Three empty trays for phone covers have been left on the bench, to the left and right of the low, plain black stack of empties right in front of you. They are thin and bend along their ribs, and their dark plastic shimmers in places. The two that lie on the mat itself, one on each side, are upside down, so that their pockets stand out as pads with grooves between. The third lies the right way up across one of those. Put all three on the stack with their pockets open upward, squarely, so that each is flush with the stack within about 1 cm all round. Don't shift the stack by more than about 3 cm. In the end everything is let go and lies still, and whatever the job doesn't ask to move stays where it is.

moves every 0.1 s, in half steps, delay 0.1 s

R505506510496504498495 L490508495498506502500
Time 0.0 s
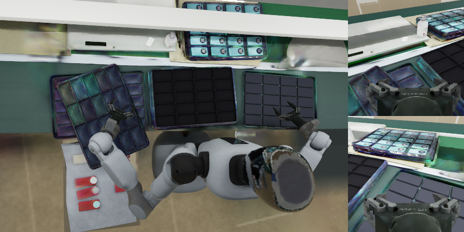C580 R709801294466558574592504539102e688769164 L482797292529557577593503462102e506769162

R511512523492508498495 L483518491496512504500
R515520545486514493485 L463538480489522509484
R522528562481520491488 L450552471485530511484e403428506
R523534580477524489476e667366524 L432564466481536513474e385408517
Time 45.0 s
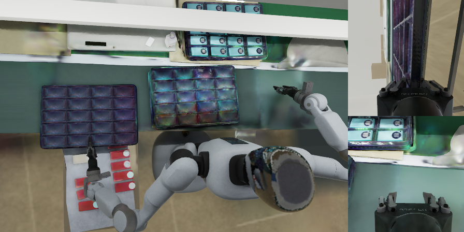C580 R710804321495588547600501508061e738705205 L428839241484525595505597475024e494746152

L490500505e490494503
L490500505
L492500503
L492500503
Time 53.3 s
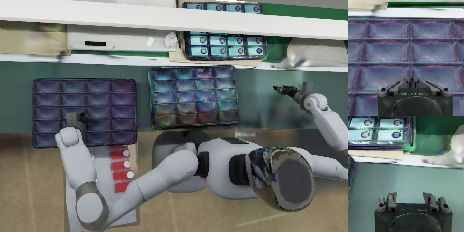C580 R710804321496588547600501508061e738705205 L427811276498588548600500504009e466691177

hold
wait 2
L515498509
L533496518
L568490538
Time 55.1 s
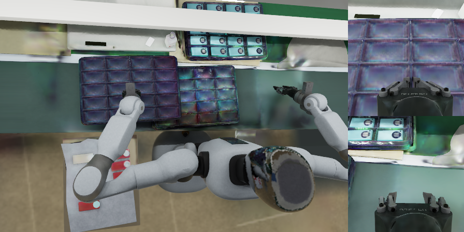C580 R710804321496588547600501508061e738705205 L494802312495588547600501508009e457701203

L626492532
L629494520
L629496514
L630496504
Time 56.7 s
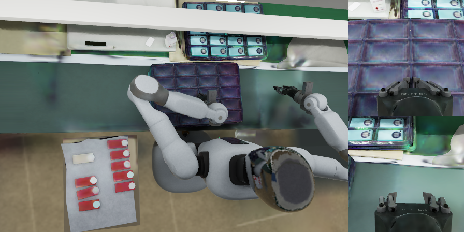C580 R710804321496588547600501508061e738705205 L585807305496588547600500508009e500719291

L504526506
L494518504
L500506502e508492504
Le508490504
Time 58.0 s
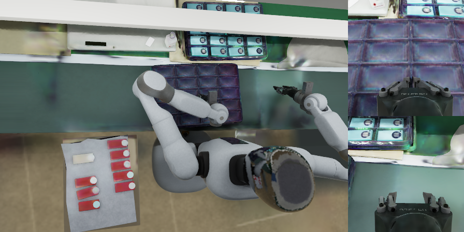C580 R710804321496588547600501508061e738705205 L586811306496588548600500508009e505715294

L498542500e523494511
L500544498e525488512
L496536502
L496534500
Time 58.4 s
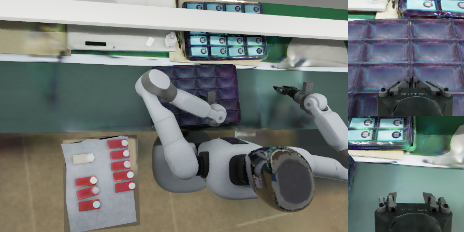C580 R710804321496588547600501508061e738705205 L586819306496588548600500509009e508715296

L498522496498500500518
L498510496498500500518e508496504
L500502498500500500514e508492504
hold
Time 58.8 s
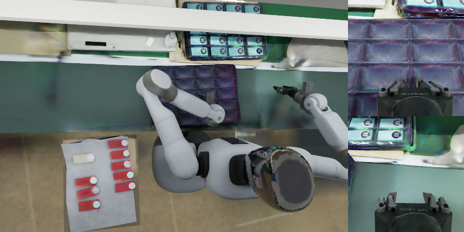C580 R710804321496588547600501508061e738705205 L586821306496588548600500509025e509716296

L498502496
L496502496
L498502498
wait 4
L498484500498500502505
L498466504498500502505
L497430516500500498514
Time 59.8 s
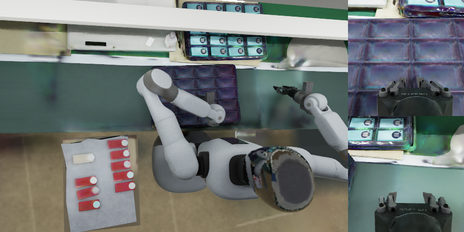C580 R710804321496588547600501508061e738705205 L586819306495588547600501509029e508712295

L491410515500500498512e473426486
L471408522502502498519e452418473
L450414525502504498513
L445434521500500500515
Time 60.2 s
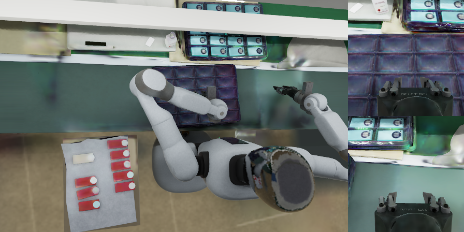C580 R710804321496588547600501508061e738705205 L578802310495589546600501509049e499701290

L455444517502500498509
L469462512502500498508
L479474509
L494488504
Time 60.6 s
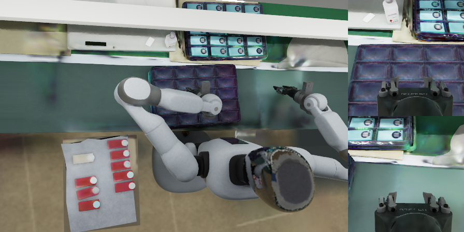C580 R710804321496588547600501508061e738705205 L571794312495588546600501509060e489695283

L500494502e500486498
L504496500e504488500
hold
hold
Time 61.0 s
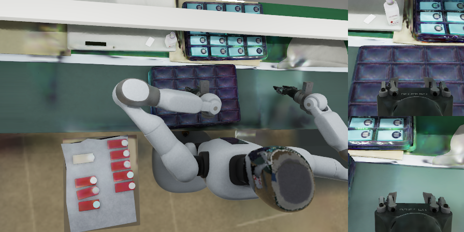C580 R710804321496588547600501508061e738705205 L570793313495588546600501509060e488694282

hold
hold
hold
hold
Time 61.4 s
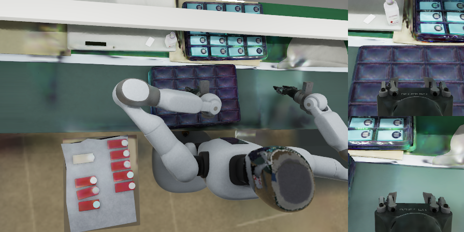C580 R710804321496588547600501508061e738705205 L570793313495588547600501509060e488694282

hold
hold
hold
hold
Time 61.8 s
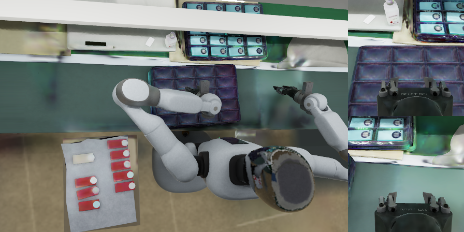C580 R710804321496588547600501508061e738705205 L571793313495588547600501509060e488693282

hold
hold
hold
hold
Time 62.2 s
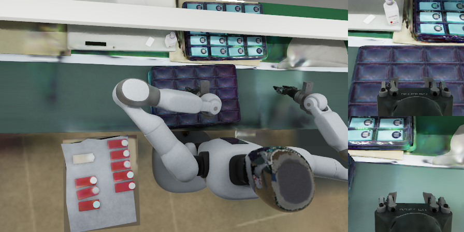C580 R710804321496588547600501508061e738705205 L571793313495588547600501509060e488693282

done
